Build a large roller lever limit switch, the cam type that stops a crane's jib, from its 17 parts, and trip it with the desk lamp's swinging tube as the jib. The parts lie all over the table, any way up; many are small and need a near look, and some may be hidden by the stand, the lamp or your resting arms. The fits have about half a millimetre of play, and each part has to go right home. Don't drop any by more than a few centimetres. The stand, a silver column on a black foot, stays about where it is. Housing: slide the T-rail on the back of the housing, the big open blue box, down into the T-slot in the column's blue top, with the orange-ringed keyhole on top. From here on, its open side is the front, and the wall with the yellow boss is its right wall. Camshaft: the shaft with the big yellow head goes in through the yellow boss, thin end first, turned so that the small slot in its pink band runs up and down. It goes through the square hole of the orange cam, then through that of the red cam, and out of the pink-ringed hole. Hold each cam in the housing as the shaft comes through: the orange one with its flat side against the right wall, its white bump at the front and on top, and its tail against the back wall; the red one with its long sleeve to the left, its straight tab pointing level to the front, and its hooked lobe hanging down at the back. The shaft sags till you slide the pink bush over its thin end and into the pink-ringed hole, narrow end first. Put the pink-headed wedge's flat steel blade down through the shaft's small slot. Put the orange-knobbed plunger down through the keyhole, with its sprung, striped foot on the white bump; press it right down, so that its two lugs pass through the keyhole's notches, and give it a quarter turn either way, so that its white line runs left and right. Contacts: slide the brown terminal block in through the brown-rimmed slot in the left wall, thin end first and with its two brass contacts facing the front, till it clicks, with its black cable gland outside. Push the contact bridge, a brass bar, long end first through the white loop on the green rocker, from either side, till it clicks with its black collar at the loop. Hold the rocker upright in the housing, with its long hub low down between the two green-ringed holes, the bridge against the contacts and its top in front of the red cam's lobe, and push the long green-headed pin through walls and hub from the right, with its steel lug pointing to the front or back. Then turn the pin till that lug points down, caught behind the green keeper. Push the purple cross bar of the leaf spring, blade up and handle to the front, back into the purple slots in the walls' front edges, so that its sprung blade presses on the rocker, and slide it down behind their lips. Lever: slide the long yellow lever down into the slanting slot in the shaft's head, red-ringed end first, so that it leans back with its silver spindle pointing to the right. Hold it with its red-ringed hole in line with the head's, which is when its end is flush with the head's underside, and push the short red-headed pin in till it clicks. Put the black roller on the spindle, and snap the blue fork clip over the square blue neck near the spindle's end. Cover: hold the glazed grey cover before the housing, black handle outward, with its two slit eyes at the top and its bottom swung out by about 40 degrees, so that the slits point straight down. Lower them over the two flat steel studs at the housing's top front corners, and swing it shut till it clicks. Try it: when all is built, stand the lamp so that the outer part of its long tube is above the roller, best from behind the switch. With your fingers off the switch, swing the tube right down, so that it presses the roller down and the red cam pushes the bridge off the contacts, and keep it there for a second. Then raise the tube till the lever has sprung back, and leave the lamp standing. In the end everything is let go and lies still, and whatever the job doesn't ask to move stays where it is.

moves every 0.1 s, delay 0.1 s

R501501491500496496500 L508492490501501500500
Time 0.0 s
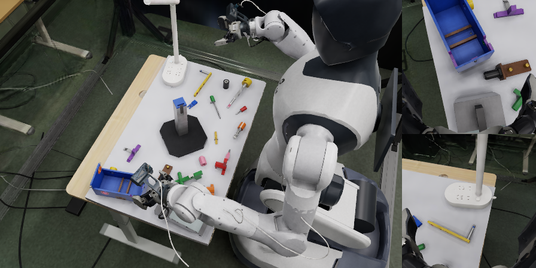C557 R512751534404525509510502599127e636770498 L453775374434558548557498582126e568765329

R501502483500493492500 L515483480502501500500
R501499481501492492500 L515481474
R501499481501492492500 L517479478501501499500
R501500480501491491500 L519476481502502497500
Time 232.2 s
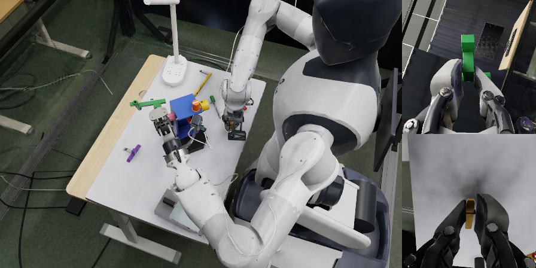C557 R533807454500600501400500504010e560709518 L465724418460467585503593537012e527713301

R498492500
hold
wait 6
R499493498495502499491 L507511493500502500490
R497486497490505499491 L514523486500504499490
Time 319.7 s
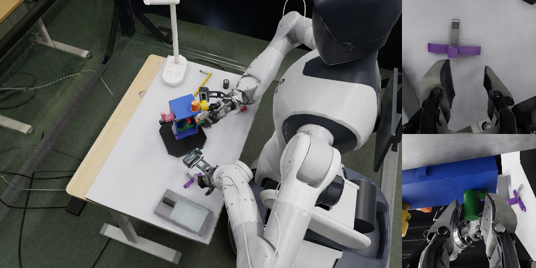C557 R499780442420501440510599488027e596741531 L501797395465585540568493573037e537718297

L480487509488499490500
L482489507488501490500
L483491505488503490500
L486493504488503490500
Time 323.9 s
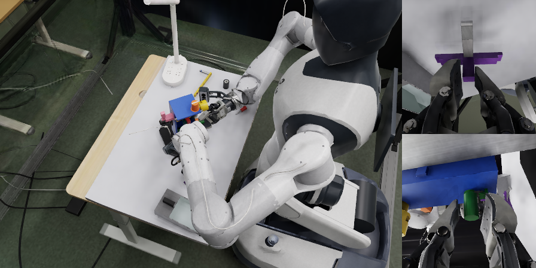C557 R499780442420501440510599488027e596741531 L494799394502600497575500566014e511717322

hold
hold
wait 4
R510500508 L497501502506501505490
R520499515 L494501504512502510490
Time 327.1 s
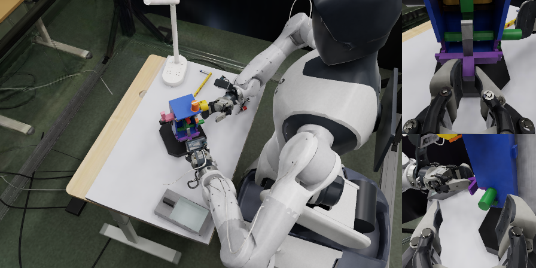C557 R507776444435487425425526561069e604743531 L491782424461513591592501539014e530726304

R501499500504502504500 L497499506
R501498501507503507500 L498499503
R501498500511504511500
R502498500513505513500e508503500
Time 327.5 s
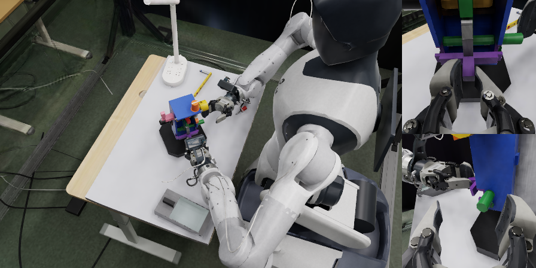C557 R508775444433488426425513565069e605743532 L491782425461513591592501539014e530727305

R502498499513505513500e509503500
R502498500513506512500
R502497500513506512500
R502498500513506511500
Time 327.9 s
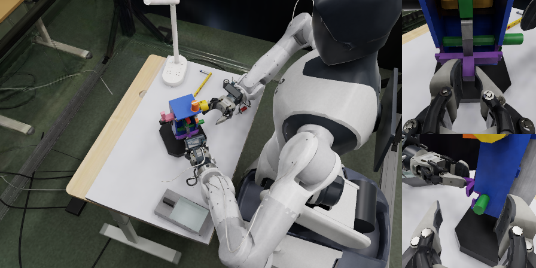C557 R508775444430489429431485571069e607744532 L491782426461513591592501539014e530727305

R503499499514506510500
R503499499515505510500
R503498499514505510500
R502497500515505510500
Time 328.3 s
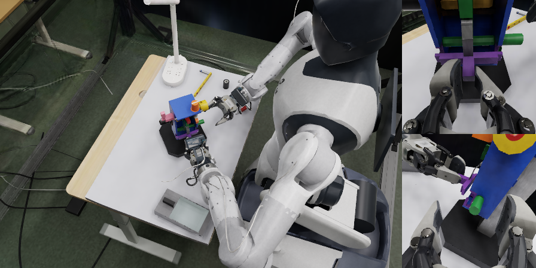C557 R509774443426492434441460570069e608743533 L490782426461513591592501539014e530727305

R502498499515505510500
R501498499508503506500
hold
hold
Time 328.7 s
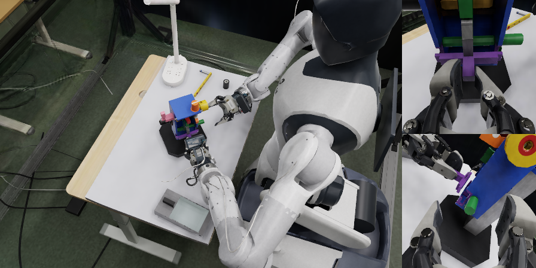C557 R509774443423494437450444566069e609742533 L490782426461513591592501539014e530727305

hold
L500501502
L499501503499500499490
L499500502
hold
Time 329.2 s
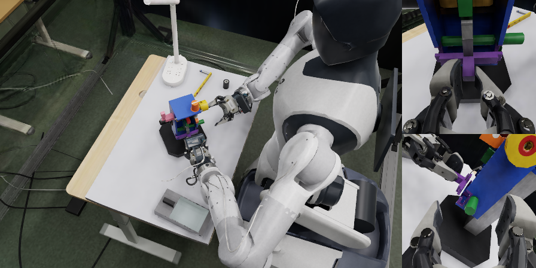C557 R509774443423494437450444566069e609742533 L490782426461514591592501539014e529728306

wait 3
L500500501
L499500502
L498500503
L498500504
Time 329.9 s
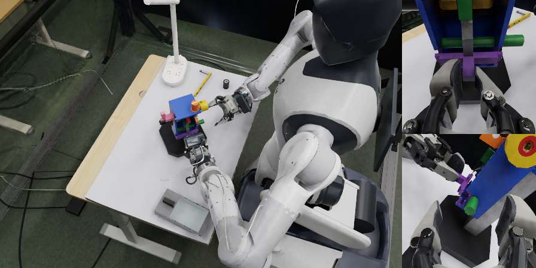C557 R509774443423494437450444566069e609742533 L490782427461514591592501539014e529728306

L498500504
L499500503
L498500503
L498500503
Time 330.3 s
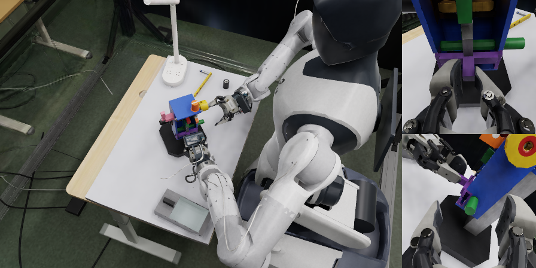C557 R509774443423494437450444566069e609742533 L490782428461514591592501539014e529728307

L499500502
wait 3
L499500501
L499500502
L499500502
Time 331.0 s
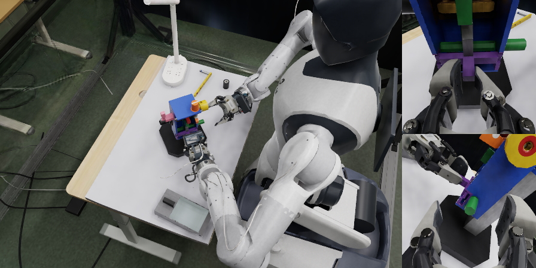C557 R509774443423494437450444566069e609742533 L489782429461514591592501539014e528729307

L498500502
L498501502
L499503501
L500504501
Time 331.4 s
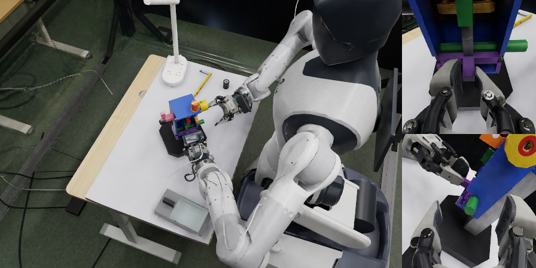C557 R509774443423494437450444566069e609742533 L489782430461514591592501539014e528729308

L500504501
L501503501497500499490
L501503501495500498490
L501500500495500498490
